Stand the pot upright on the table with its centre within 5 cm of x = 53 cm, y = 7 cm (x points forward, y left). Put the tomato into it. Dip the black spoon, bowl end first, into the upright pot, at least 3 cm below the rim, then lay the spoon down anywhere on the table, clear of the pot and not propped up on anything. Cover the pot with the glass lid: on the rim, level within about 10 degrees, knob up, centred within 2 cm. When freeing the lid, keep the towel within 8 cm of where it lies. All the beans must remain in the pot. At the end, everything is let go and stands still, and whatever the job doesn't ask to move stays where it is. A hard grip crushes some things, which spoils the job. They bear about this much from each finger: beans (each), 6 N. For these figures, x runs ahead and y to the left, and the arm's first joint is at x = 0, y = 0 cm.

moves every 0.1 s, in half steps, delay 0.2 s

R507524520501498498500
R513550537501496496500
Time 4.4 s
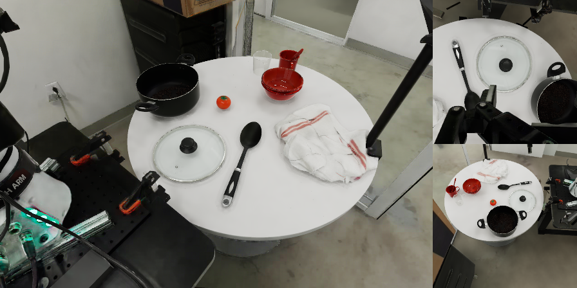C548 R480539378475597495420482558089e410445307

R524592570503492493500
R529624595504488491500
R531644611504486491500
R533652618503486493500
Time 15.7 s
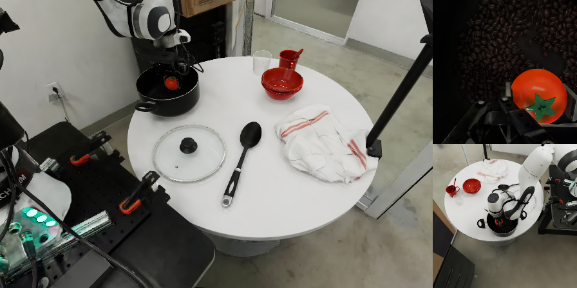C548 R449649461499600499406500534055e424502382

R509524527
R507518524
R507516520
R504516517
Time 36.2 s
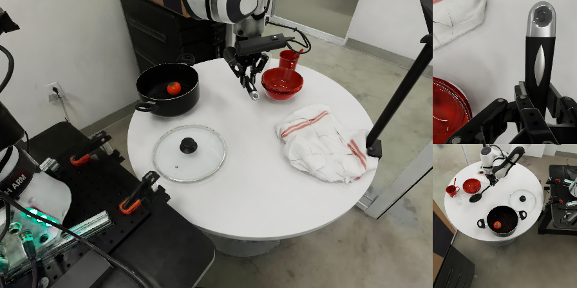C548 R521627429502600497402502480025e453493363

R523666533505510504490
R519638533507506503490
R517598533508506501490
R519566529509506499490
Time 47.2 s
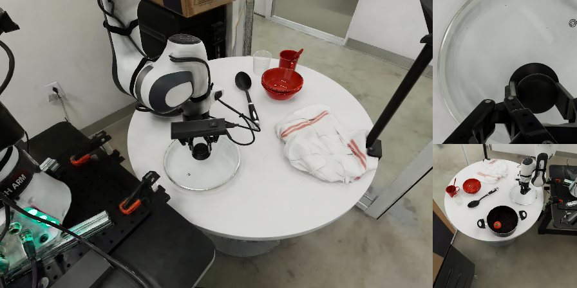C548 R483647372500600499400500494046e453480354

R587518455503494503490
R564528480504494501490
R544536498504494501490
R528540511504496501490
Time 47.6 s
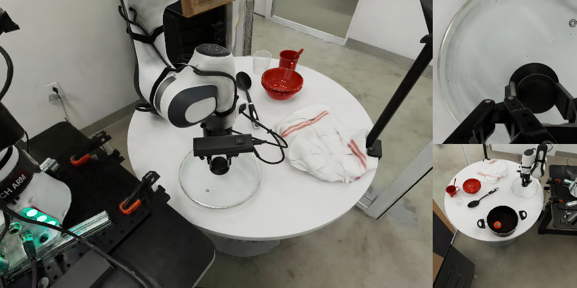C548 R496647359500600499400500494046e461480344

R519538516
R519530518
R519522516
R520516514
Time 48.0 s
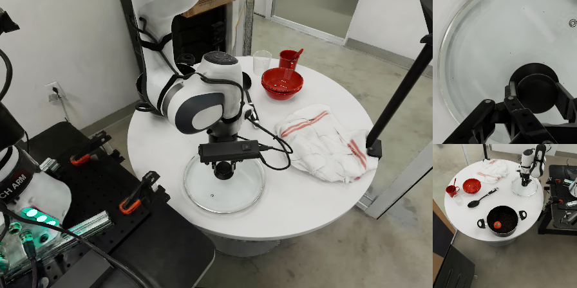C548 R498650358499600498400499493046e464483343

R520512514
R520510514
R517510511
R513510505
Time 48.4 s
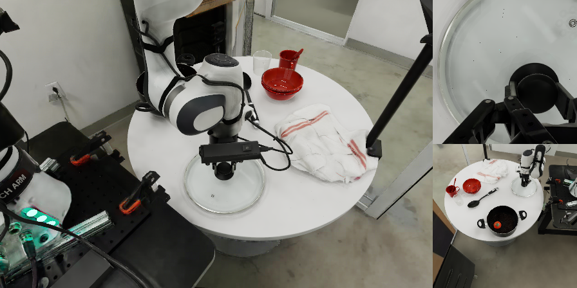C548 R499651358499600499400499493046e464485343

R506506500
hold
hold
R497500503
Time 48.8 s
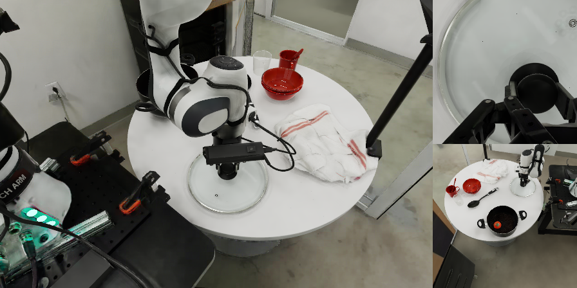C548 R501653359499600500400499492046e466486342

R497500503
R497500501
R497500501
R498500499
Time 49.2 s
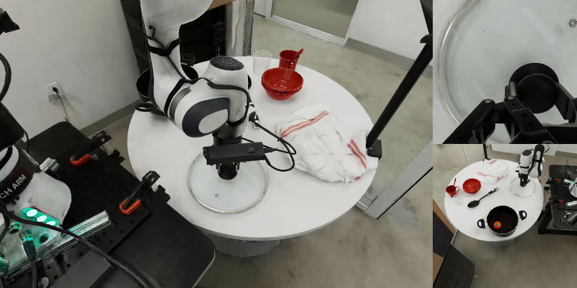C548 R501653360499600501400499492046e466486342

hold
R498500499500500500525
R498500499500500500525
R498500499500500500525
R496500499500500500518
R496500499500500500508
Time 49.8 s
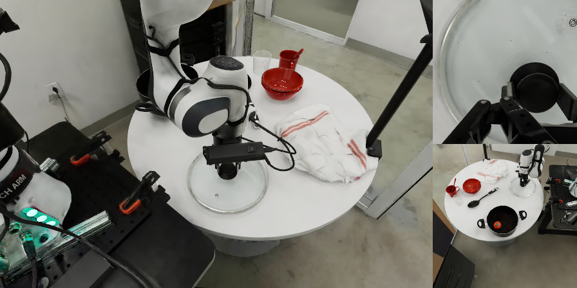C548 R501653360499600501400499492057e466486342

R497500497
R495500496
R495500496
R495500496
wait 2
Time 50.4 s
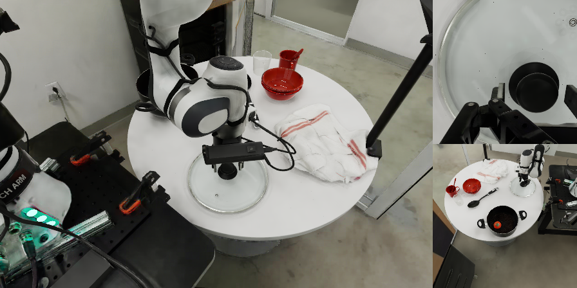C548 R501653360499600501400499492071e466486342

hold
R497474507
R493448517
R479424554498508499500
R459408587497516501500
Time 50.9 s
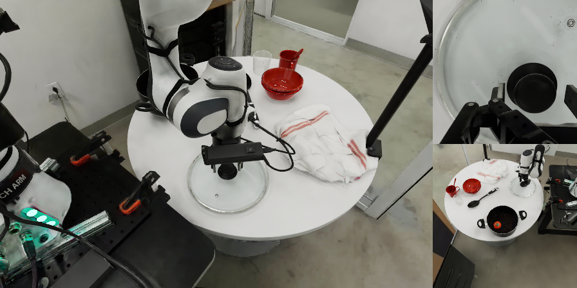C548 R501652360500600501400500492071e465484343

R439412620497536503500
R425424640497552503500
R418440648498558506468
R417454650498558506468
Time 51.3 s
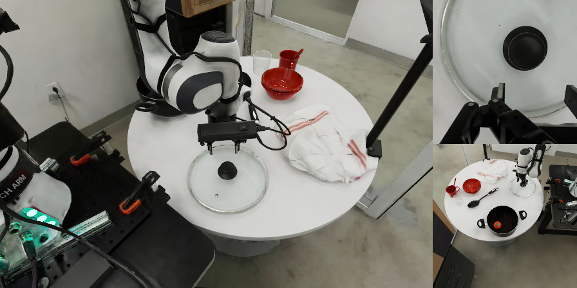C548 R496641375501600502400501503071e456478347

R426462649496556505470
R434466650497556503481
R439468652497554503492
R441468653497554503500
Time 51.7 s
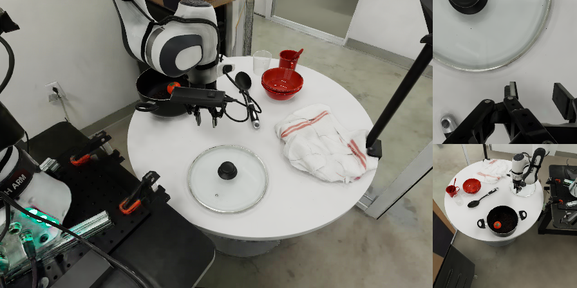C548 R484635395500600502403500525042e445474354

R443470654497554503500
R443472654497554503500
R453480634497548503500
R462492612495542502500
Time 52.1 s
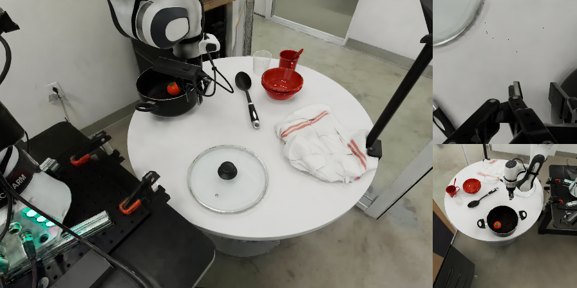C548 R473629421501600503414499550038e434474362

R481504570495528502500
R496514537495518502500
R504516517494512504500
R508516507496510505500
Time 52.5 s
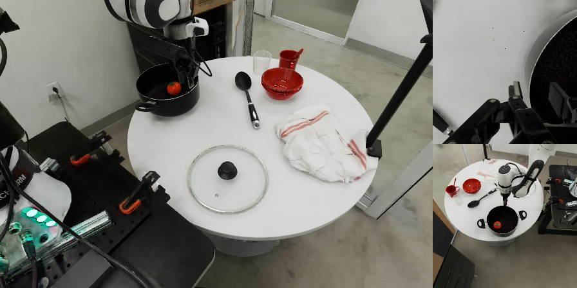C548 R467626433501600503421499561038e428475366

R505512509496508505500
R501510509496508505500
R498508510497506503500
R499506508
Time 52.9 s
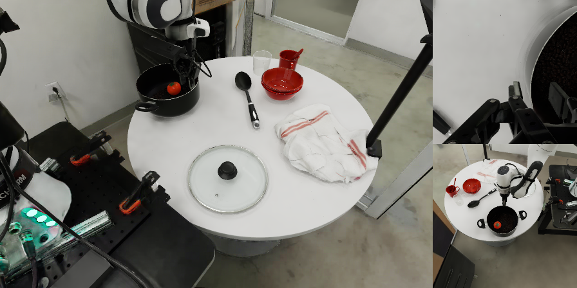C548 R468627434500600501423499564038e428477367

R498504506
hold
hold
hold
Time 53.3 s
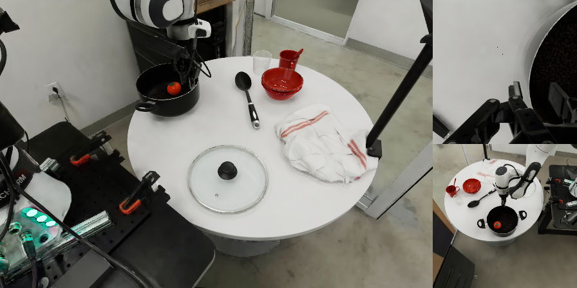C548 R468628435500600500424499565038e428478368

R501498496
R501498496
R501498498
R499498497
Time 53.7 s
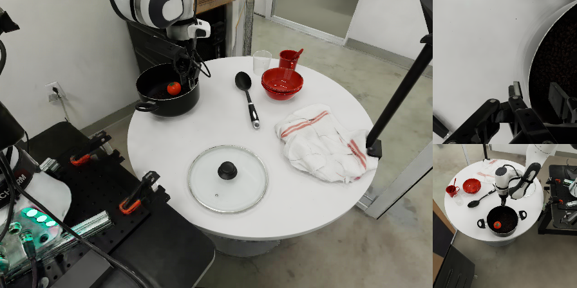C548 R468628435500600500424500565038e428478368

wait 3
R497532497
R498566495
R499588497
R500598504
R502584512
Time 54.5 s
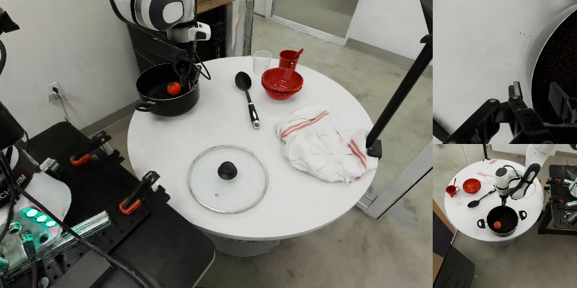C548 R468632433500600499425501566038e428481370

R504566517506498500500
R507540520506498500500
R507522520506498500500
R507510520506498500500
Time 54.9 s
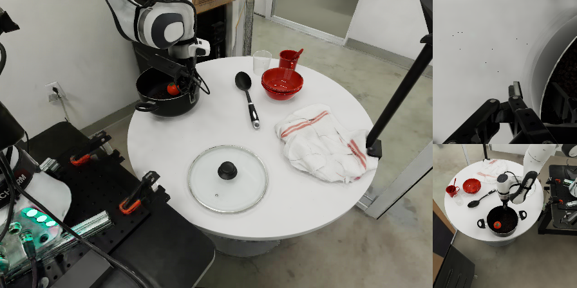C548 R467642432500600498425502566038e429487374

R506506517506498500500
R505506515506498502500
R504508512506498502500
R504508510
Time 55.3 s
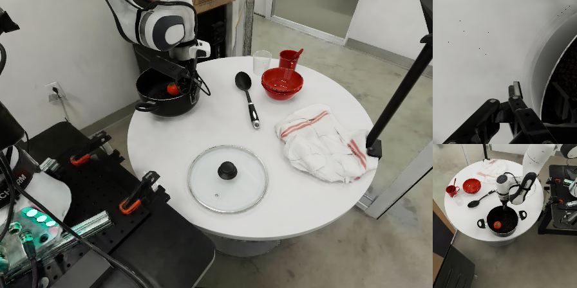C548 R468643433501600498424502566038e430488374

R503508508
R500506504
hold
hold
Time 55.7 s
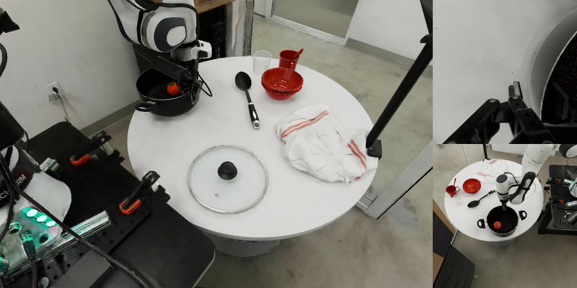C548 R468644434500600500424500565038e431489374

hold
hold
hold
hold
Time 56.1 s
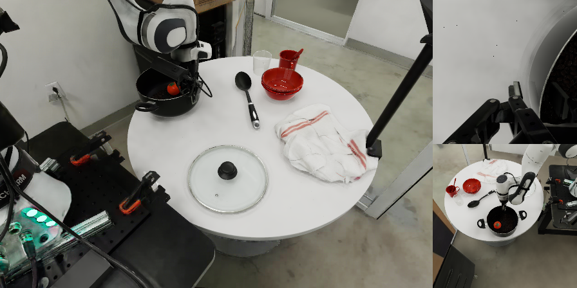C548 R468645434499600501424499565038e432490374

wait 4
R501498498500500500462
R501498498500500500462
R501498498500500500465
R501498498500500500476
R501498498500500500486
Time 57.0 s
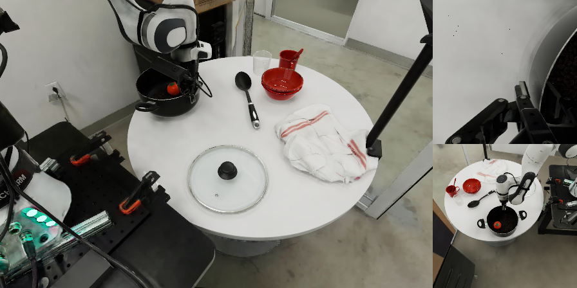C548 R468645434499600501424499565019e432490374

hold
hold
hold
hold
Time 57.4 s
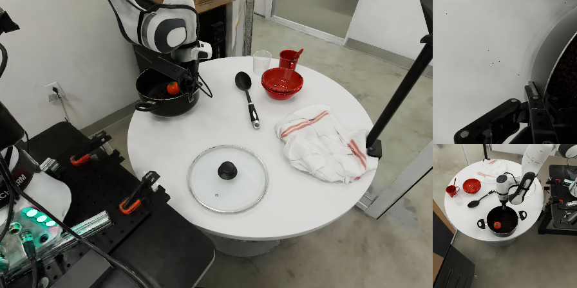C548 R468645434499600501424499565004e432489374

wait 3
R502484494
R505470493
R523454470
R542436448
R566434421
R580438401
R587452388
R587462390
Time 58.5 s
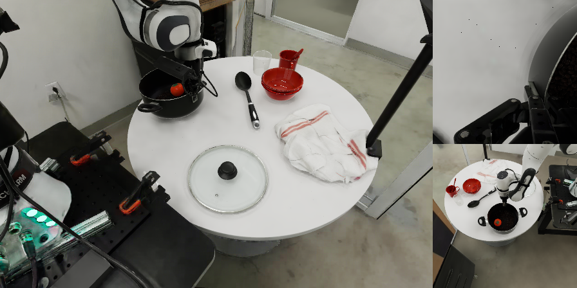C548 R474641429500600500424500565004e434486371

R581472399
R577480408
R560492429
R546500449
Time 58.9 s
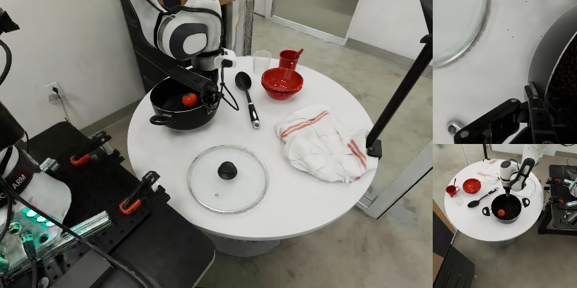C548 R490641409499600499424500565004e442483365

R526506474
R511514487
R503516497
R502518501
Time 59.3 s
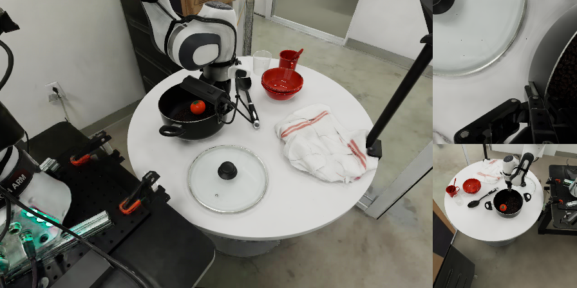C548 R496642402499600499424500565004e447483362

R501516503
R500512504
R500508506
R501506509
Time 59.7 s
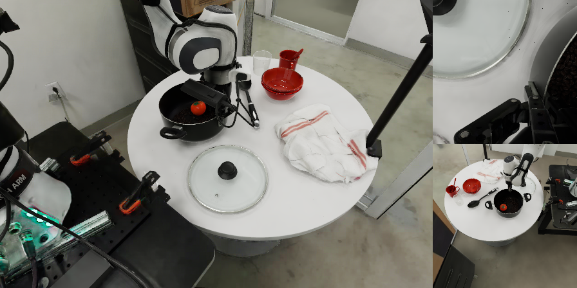C548 R496643401500600500424500565004e448484362

R501504509
R501504509
R501504509
R502502507
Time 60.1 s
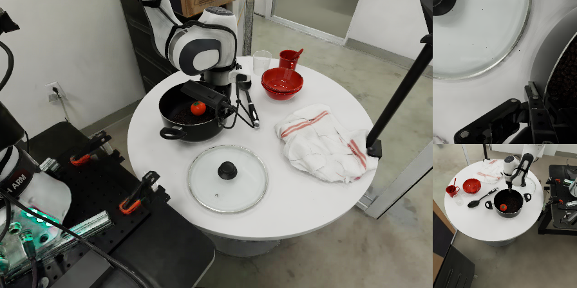C548 R496644401499600500424499565004e448485362

R502502505
R504500506
R503500503
R504500501
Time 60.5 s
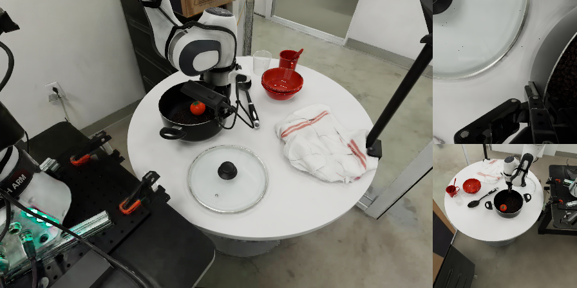C548 R496644402499600501424499565004e449485361

hold
hold
hold
R503498499498500499534
R503498499498500499534
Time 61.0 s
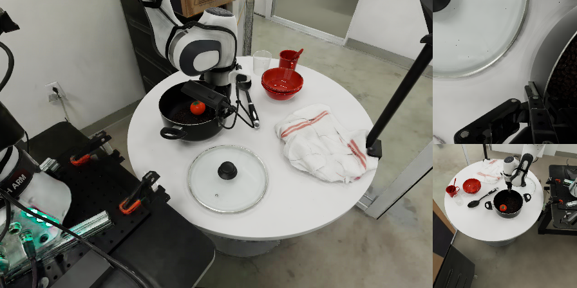C548 R496644402499600501424499565004e449485362

R501498498498500499533
R496502494498500499522
R495502491498500499513
R494502489
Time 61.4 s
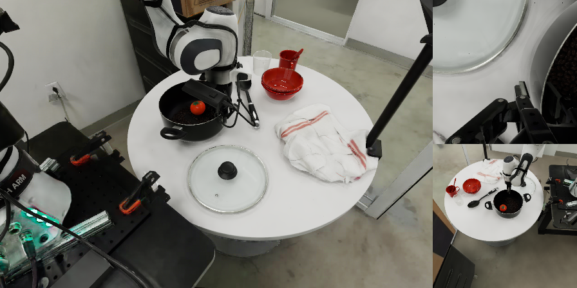C548 R497644403500600502424499565030e449485362

R493502491
R495502491
R497502492
R498500495
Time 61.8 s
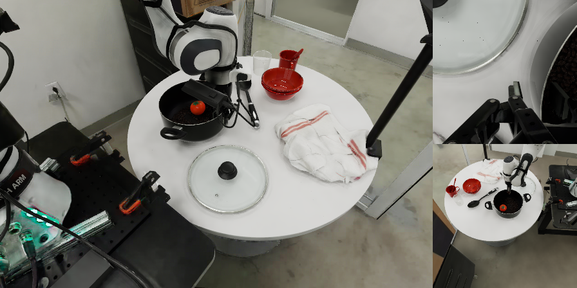C548 R496644403500600501424499565038e449485362

hold
hold
hold
R502472501
